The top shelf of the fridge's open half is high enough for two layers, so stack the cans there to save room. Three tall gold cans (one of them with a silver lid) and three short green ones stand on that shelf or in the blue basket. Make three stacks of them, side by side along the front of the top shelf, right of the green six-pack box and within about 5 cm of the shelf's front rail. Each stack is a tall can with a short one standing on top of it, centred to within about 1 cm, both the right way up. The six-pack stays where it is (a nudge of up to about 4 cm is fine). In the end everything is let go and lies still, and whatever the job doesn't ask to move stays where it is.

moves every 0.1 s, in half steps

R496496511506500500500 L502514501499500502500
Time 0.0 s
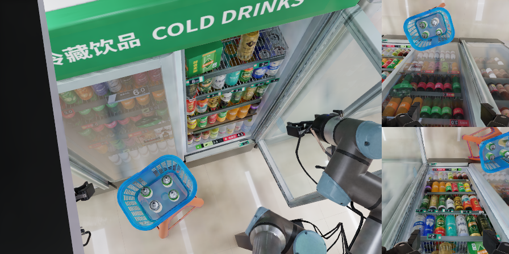C570 R585719332486587547404499473088 L412722281489588545404502472087

R492494523510502501500 L504526501496502505500
R482486553524504504500 L511566504494504504500
R472478579535504507500 L517602506491508503500
R464470604547506511500 L527648509487510500500
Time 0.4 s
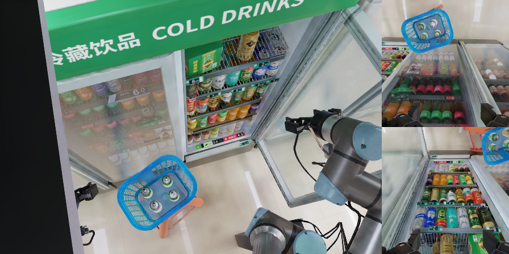C570 R584717337485583555403500474088 L413729282488589544404500473087

R458466621554506514500 L533684509486514498500
R455462630560506516500 L539712511484516497500
R453460636562506516500 L543728510482516496500
R451460635562506516500 L543736510482516496500
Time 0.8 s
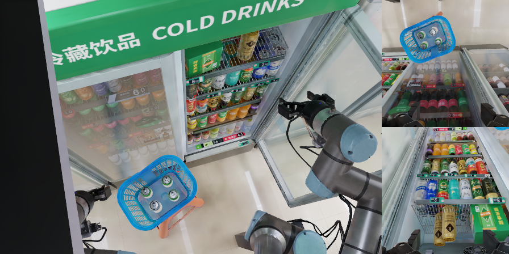C570 R580714351483569571403501477088 L417749283491591539402500478087

R449460635562506516500 L545740511482516496500
R453464623558506515500 L544742508482516496500
R456466614554506514500 L544744508482518496500
R465474587543504510500 L544744508482518498500
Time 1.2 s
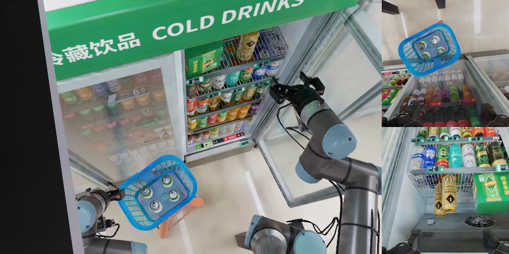C570 R574708369482545587402500480088 L423782285495595532401500485087

R472480566534504507500 L544742506482518498500
R482488541520502504500 L544742506482518498500
R488494523512502502500 L544742506482516498500
R494496513506500502500 L542742506482516498500
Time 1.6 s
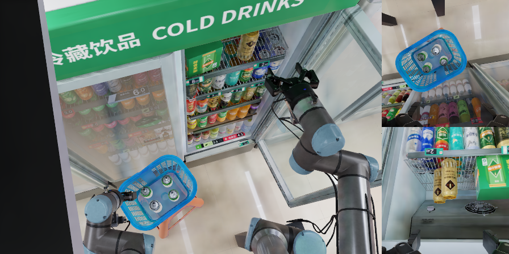C570 R571706375482535592402500481088 L428811287498597525400500493087

R496500505 L543742504482516498500
L543740504481518500500
L543740504481518500500
L543742504481518500500
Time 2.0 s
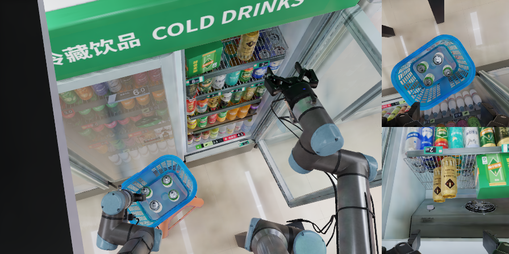C570 R571706375482534592402500481088 L433840288500598517400500500087

L542742506481518500500
L544744508481516500500
L544744508481516500500
L542744507481516500500
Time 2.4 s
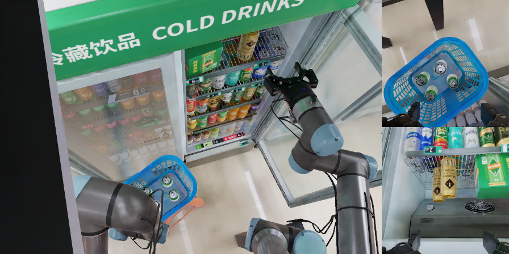C570 R571706375482534592402500481088 L439869290500600509400500507087

L540744507483516501500
L534746505485514501500
L530746504487512502500
L525736502489510501500
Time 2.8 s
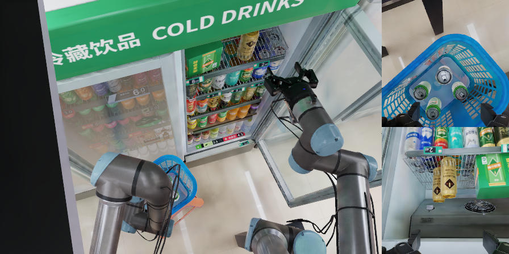C570 R571707375482534592402500481088 L443898291500600503401500513087

L519724500491508501500
L511694499496506501500
L507668498
L503628497
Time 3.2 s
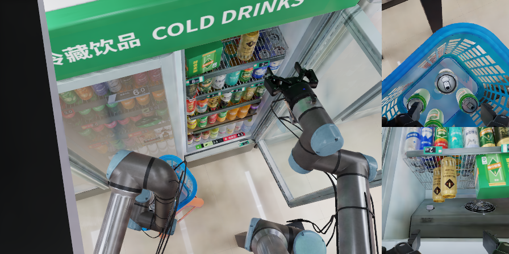C570 R571707375482534592402500481088 L445922291500600500401500515087

L503594499
L501560498
L500536500
L500520500
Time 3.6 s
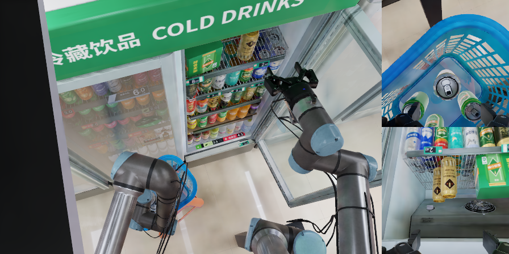C570 R571707375482534592402500481088 L445931291500600500401500516087

L500510500
L500506500
hold
hold
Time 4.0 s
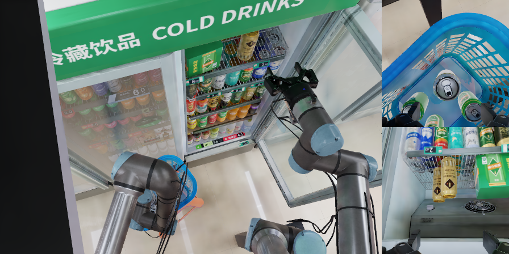C570 R571707375482534592402500481088 L445932291500600500401500516087

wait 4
R496510511503500499500 L501512496
R495520522506502500500 L500526494
R486550548514502502500 L501564485
R478580573520502504500 L501596477
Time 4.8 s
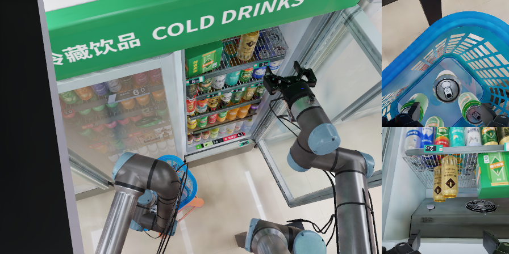C570 R570709378482532593402500481088 L445936290500600500401500516087

R470608597526504504500 L501614479
R464630615532504506500 L501620484
R461644624536506506500 L501614490
R457652629538506506500 L500606494
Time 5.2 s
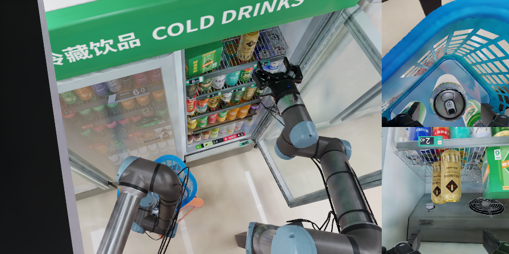C570 R568720390483522596401500483088 L445948288500600500401500516087

R457652631538506506500 L501588496
R458646634536504506500 L501572498
R462620628530504506500 L501546498498498499460
R466594623522502505500 L501526498498498499460
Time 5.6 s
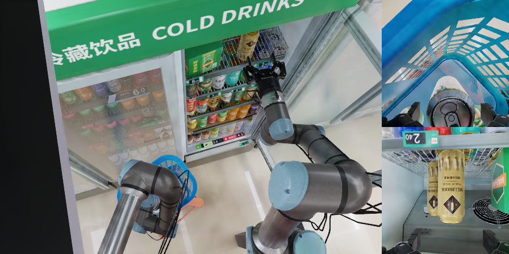C570 R563739408486505599401500486088 L445958288500600500401500516087

R472562603514502502500 L501510498500500500460
R479538582508500503500 L501500498
R486522554 L499494497500500500472
R491512533 L500490500500500500477
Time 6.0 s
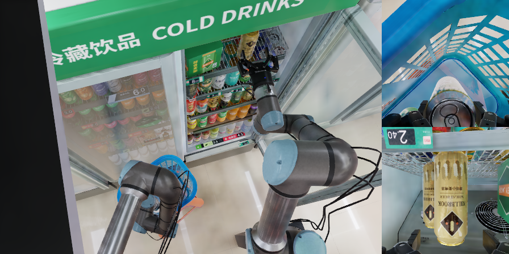C570 R560745418486501599401500486088 L445959288500600500401500516067

R494506517 L499476497500500500477
R496504507 L499464502500500500477
R497502503 L501424504
L501388503
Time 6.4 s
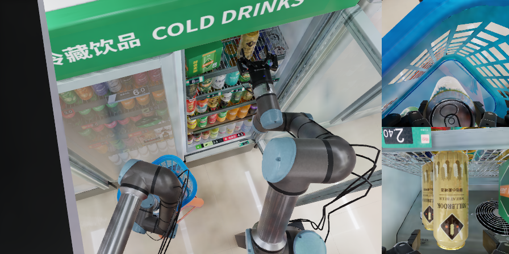C570 R560746420486500599401500486088 L445955288500600500401500516067

L501340503
L501302503
L501276504
L503260505
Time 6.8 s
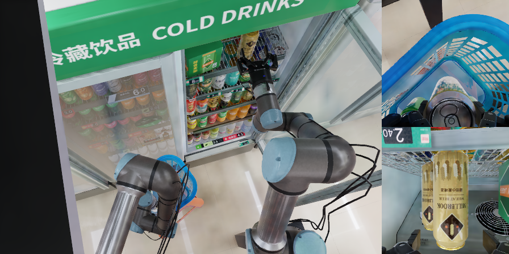C570 R560746420486500599401500486088 L445937288500600500401500516067

L518260523500504500490
L533262540500508500490
L556276567500514500490
L574288590500520500490
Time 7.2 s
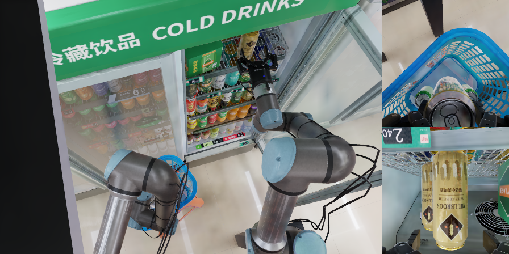C570 R560746420486500599401500486088 L449905293500600500402500519067

L588296605500524500490
L596302616500526500490
L600304619500526500490
L604304625500526500490
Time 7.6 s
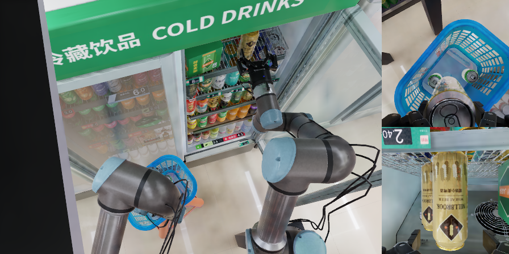C570 R560746420486501599401500486088 L458885305500600499404500527067

L603304627500528500490
L603304627500528500490
L603304627502528501490
L603304627502528501490
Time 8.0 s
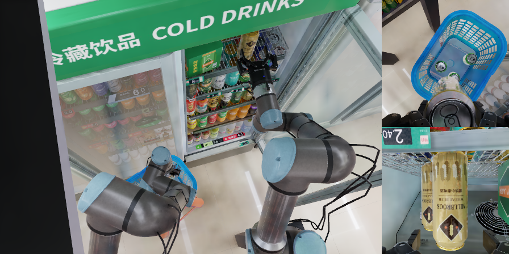C570 R560746420486501599401500486088 L472859322500600499408500539067

L604304625502526501490
L605304623500526500490
L605310609501522498490
L606316594501518498490
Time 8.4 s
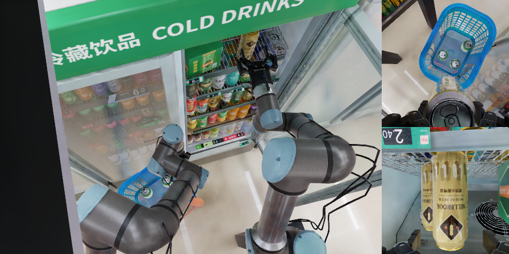C570 R560746420486501599401500486088 L484837337499600499413500549067

L598336572501512498490
L590356553500508500490
L570388536
L554414522
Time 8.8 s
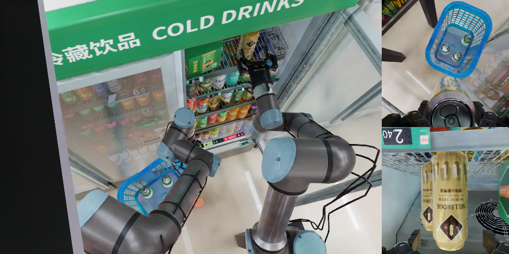C570 R560746420486501599401500486088 L495820344500600499415500553067

L535444514
L520464509
L511478506
L506486502
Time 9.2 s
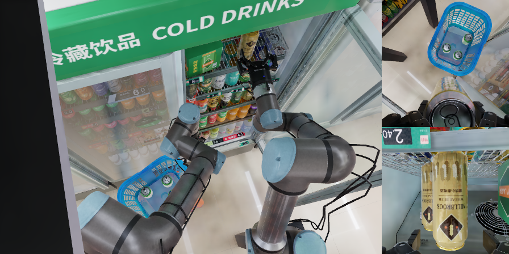C570 R560746420486500599401500486088 L498815345499600499415500553067

L504490501
L502494501
L502496501
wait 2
R499500510
R497500522
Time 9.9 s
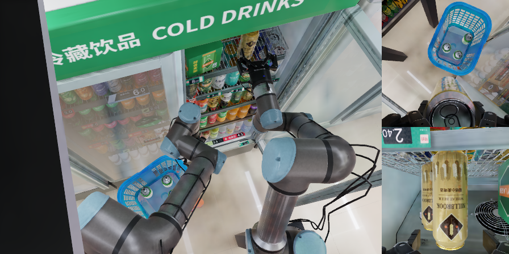C570 R560745421486500599401500486088 L499815345499600499415500553067

R491500546
R488506568
R485506577
R486506580
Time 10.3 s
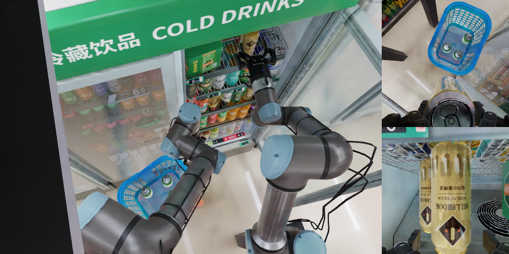C570 R559745427486500599401500486088 L499814345499600499415500553067

R488506568
R490508556
R494508538500500500460
R496508524500500500460
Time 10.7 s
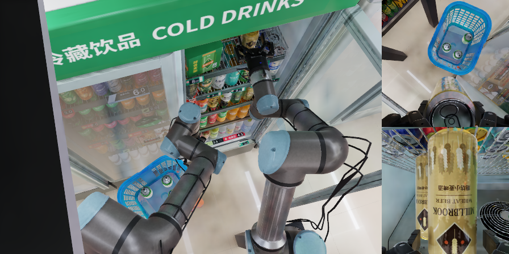C570 R558745434486500599401500486088 L499814345499600500415500553067

R498508514500500500460
R497508508
R497508503498500499466
R497508501498500499479
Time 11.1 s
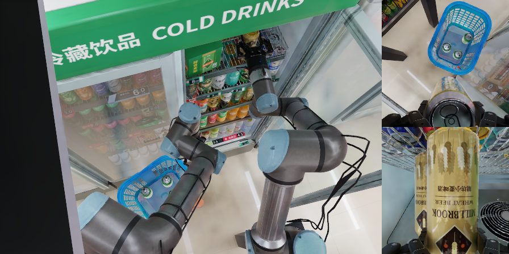C570 R557745436486499599401500486067 L499814345499600500415500553067

R498492499498500499479
R498476499498500499479
R500466500
R499454497
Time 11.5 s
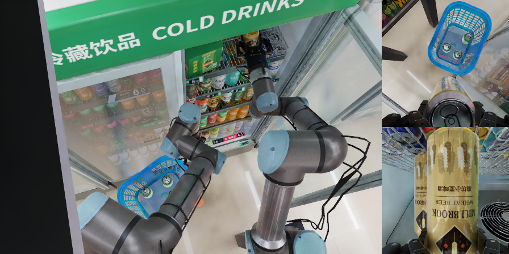C570 R557745436486501599401500486067 L499814345499600500415500553067

R501456498
R501466498
R501478498
R501484496
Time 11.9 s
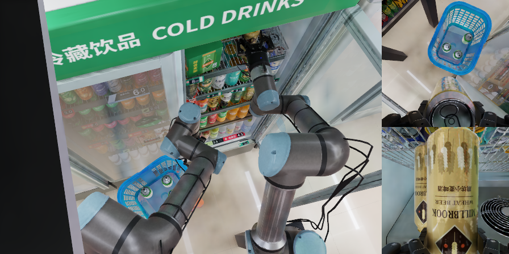C570 R557741436486501599401500486067 L499814345499600500415500553067

R499488496
R499490496
R501494498
R501496498
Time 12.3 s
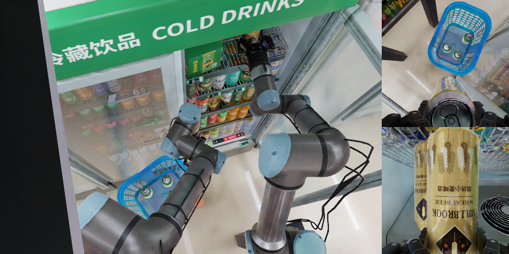C570 R557740436486500599401500486067 L499814345499600499415500553067

hold
hold
hold
hold
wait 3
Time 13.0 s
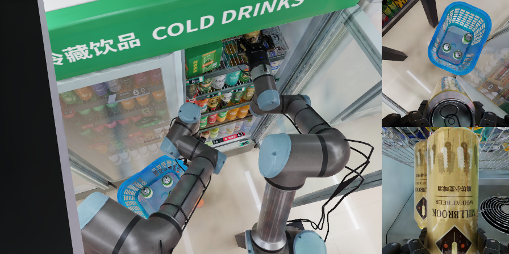C570 R557739436486500599401500486067 L499814345499600499415500553067

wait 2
R512500502500504500490
R523500506
R559500513500514500490
R588500521500520500490
R619498529500528500490
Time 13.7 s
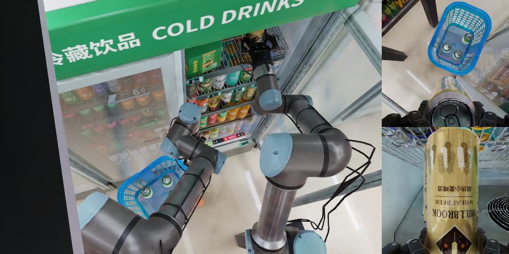C570 R563739437490500600400500490067 L499814345499600499415500553067

R640498534500532500490
R650502537500534500490
R652504538500534500490
R634508534500530500490
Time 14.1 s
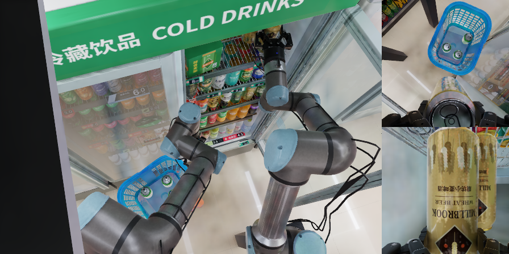C570 R580738441504500600400500504067 L499814345499600499415500553067

R615514529500526500490
R582526521498518499490
R552538515498512499490
R530542510498508499490
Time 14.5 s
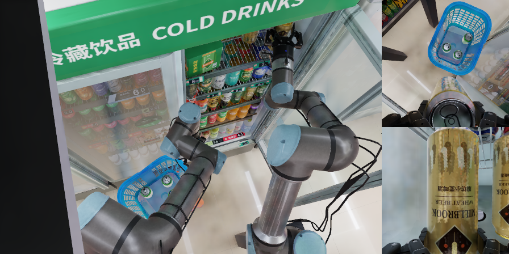C570 R591740443512500599401500512067 L499814345499600499415500553067

R515540505
R508530503
R503522503
R501516503499500502514
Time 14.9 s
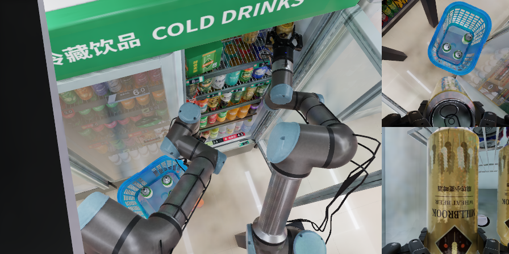C570 R592744444514500599401501514067 L499814345499600499415500553067

R501512503499500502510
R501510503499500502510
R501508503500500500510
R498506487500500500510
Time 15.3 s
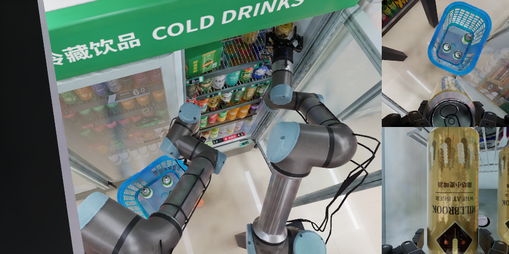C570 R592744444514500599401500514078 L499814345499600499415500553067

R496506473
R490508434
R485502398
R474502369500500500510
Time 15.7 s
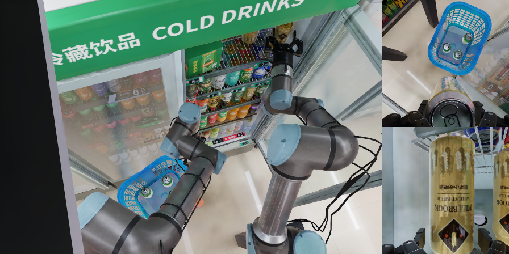C570 R592745437514500599401500514077 L499814345499600499415500553067

R461504350500500500510
R423504363498500499510
R388506379498500499510
R359506405498500499505
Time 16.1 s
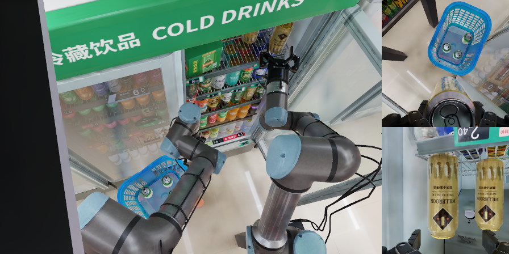C570 R584745420514500599401500514087 L499814345499600499415500553067

R340508424
R349508452
R365506476
R401506518
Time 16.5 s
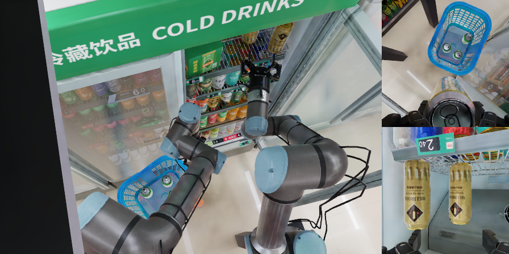C570 R566745414514499599401500514087 L499814345499600499415500553067

R436508553
R464508564
R483508564
R493508546
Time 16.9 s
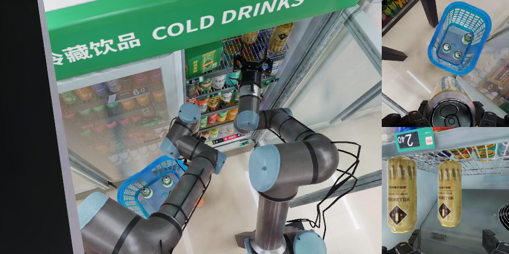C570 R561745420514499599401500514087 L499814345499600499415500553067

R496508530
R498508518
R499508510
R500508506
